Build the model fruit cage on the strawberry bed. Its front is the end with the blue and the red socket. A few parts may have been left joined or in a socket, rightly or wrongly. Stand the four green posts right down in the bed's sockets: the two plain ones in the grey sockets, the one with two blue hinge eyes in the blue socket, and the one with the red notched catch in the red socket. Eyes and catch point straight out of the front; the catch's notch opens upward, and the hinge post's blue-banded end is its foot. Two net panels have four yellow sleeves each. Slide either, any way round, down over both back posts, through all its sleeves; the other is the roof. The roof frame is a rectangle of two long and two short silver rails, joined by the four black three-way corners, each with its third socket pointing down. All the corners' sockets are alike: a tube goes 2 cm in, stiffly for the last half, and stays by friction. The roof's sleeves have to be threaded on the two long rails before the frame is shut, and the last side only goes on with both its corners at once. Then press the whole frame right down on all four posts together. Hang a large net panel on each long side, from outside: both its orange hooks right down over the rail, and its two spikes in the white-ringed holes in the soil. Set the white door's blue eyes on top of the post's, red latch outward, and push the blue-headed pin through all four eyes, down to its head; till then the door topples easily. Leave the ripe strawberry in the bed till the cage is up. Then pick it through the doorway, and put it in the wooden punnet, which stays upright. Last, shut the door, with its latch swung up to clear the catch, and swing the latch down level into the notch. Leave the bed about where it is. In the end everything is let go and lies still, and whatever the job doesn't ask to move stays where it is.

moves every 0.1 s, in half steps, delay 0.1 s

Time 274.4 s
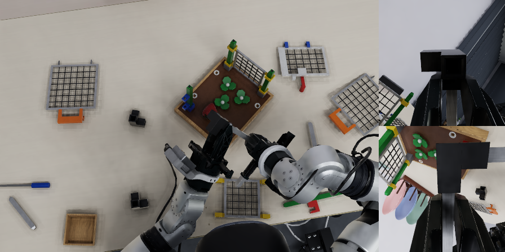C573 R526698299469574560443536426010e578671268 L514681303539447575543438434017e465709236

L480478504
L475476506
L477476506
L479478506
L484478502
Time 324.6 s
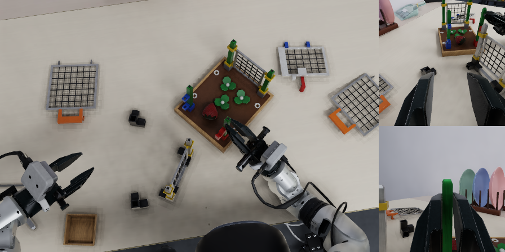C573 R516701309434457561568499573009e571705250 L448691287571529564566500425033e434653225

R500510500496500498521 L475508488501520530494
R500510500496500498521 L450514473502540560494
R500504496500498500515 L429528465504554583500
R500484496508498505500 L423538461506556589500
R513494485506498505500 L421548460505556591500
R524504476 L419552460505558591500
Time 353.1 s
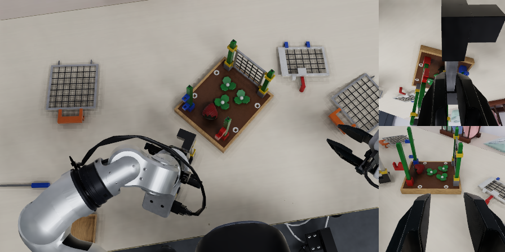C573 R565691300429528564567499575033e593685226 L497692286523593528408511538009e445652256

L609420472486490412491
L588414504497476409491
L565412534504464412491
L516420584519448423491
L481428617532440435491
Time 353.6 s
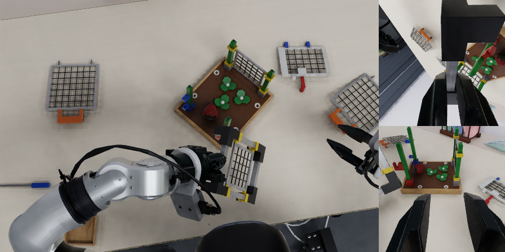C573 R565691300429528564567499575033e593685226 L512678287565568532425562523009e441655253

L459428639536438437491
L458424641536444435491
L481448633525450424491e519572536
L502476623516456415491e541596554
L507526579510452415491
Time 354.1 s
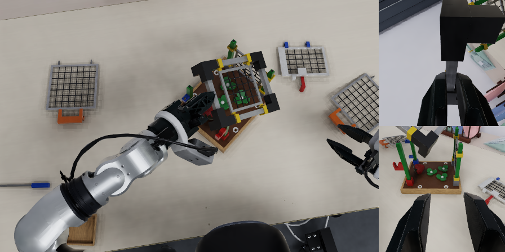C573 R565691300429528564567499575033e593685226 L510672317568522570464593506009e442668254

L489558547509440423491
L472560499503442448491
L471532469503454470491
L472494473507472487491
L489484485509488493491
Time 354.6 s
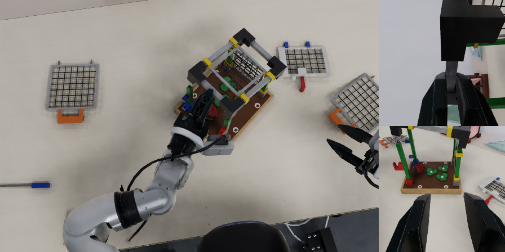C573 R565691300429528564567499575033e593685226 L507685320543504590498600496009e451688256

L494482495508496497492
L496484496506498497492
L496484496506498497492
L496484496506498497492
L498486498
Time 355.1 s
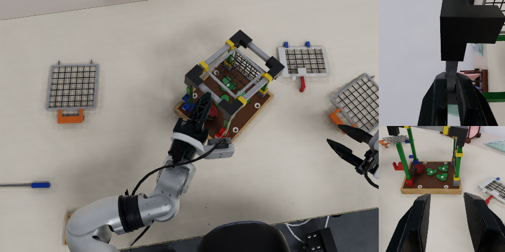C573 R565691300429528564567499575033e593685226 L506685319539502592499600498009e452690256

L502490496
L504492496
L502494498
hold
hold
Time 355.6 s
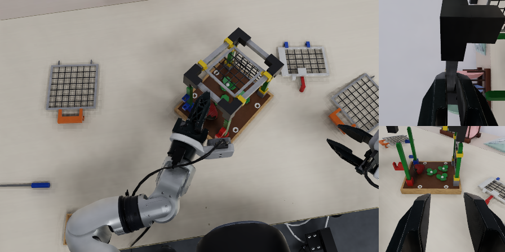C573 R565691300429528564567499575033e593685226 L506684318539501592500600499009e452690256

hold
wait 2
L500508500504498496492
L500516500509494493492
L498524500511492493492
L498526498513490493492
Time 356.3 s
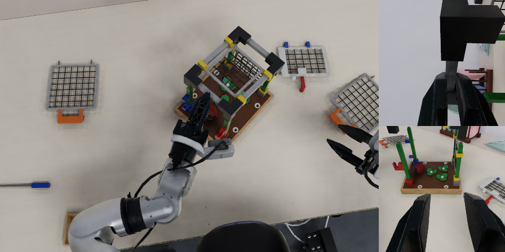C573 R565691300429528564567499575033e593685226 L506685318538496592504600503009e453692255

L498518500508494497492
L500510500
L502506500
L502506498
L502508498
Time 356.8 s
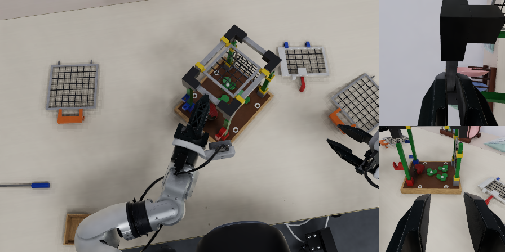C573 R565691300429528564567499575033e593685226 L505687318534490593506599508009e455695253

L502508498
L502506498
hold
hold
hold
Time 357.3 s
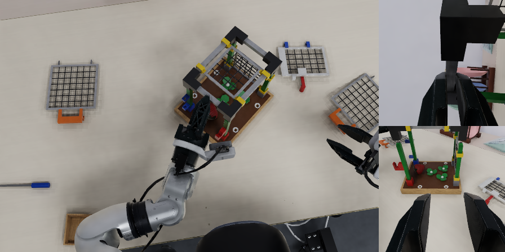C573 R565691300429528564567499575033e593685226 L506688318535491593506600508009e455695253

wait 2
L500504498
L500510498
L500512500
L502514500
L504514500
L504516498
L502516500
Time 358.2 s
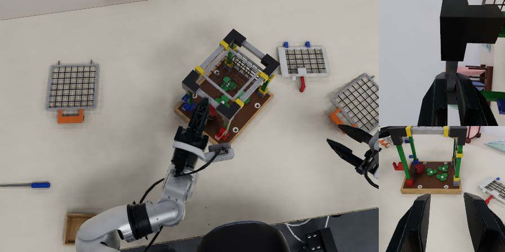C573 R565691300429528564567499575033e593685226 L505690318534490594505600508009e455696252

L502514500
L502510500
L502508500
L502508500
L502508500
L502506500
L502506500
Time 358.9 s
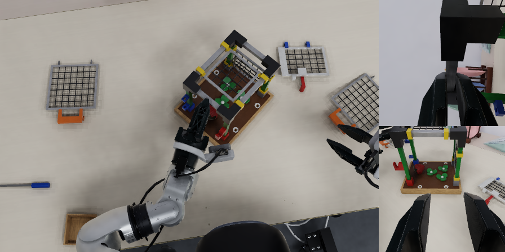C573 R565691300429528564567499575033e593685226 L506691318535489593505599509009e455697252

L500506500
L500502500
hold
hold
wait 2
R470476539493512513468
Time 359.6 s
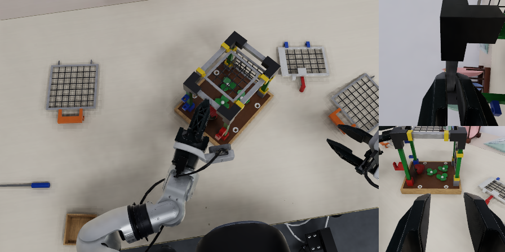C573 R565691300429528564567499575033e592685230 L506692318535491593506600508009e455697252

R438456577487522529468
R412460600475520530482
R410484602466516523500
R414510606460510500500
R414530606459506486500
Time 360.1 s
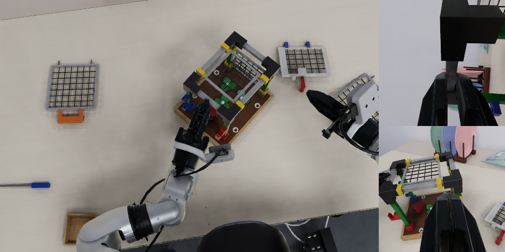C573 R550679319432522570573516566000e589682246 L506692318535491593506600508009e455697252

R418550605465508463500
R428566606475510445500
R454566586487514443500
R475560570495516449500
R494536540499512470500
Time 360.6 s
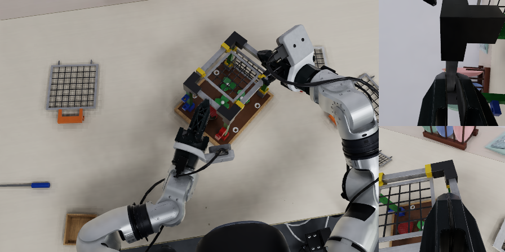C573 R530686340443549566578508562000e573673271 L506692318535491593506600508009e455697252

R502510520504506484500
R507492509505502492500
R499488506504500496500
R500488504
R500486504
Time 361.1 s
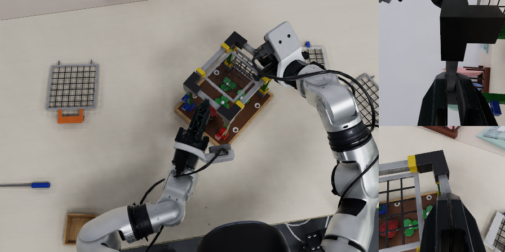C573 R530691343451555567581501559000e568672274 L506692318535491593506600508009e455697252

R498488504
R498492502
R498496502
hold
hold
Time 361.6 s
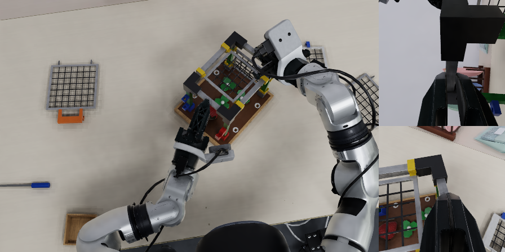C573 R530689344451555568581499559000e568672274 L506692318535491593506600508009e455697252

R500506500
R500512500
R500516500 L500506500
R498518500 L500510500498500500492
R498518500 L500516500
R498520498 L500520500496500502492
R500524496 L500524500494500501492
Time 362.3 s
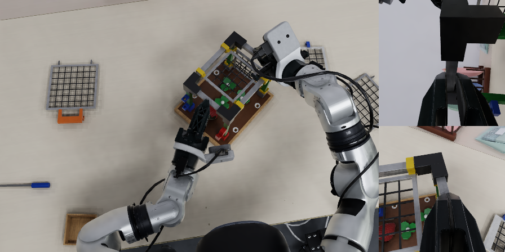C573 R530691344451554568581499559000e568673274 L506692318535490593506599508009e455697251

R502530496 L500528500492500503492
R502534496 L500532500492500503492
R503538494 L500536500490500503492
R503532494 L500530500492500501492
R503524494 L500524500492500501492
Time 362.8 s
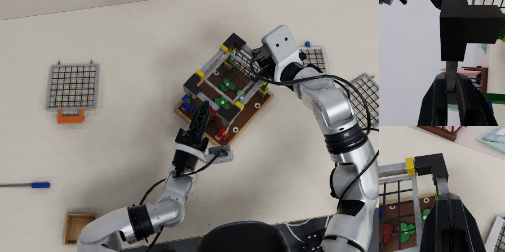C573 R529693344450552569581499559000e568675273 L506694318535491593506600508009e455698251

R503512494494500497500 L500518500494498501492
R503502494494500497500 L498514500
R503496494494500497500 L498512500496500502492
R504492496 L500510498
R504488498 L500508498
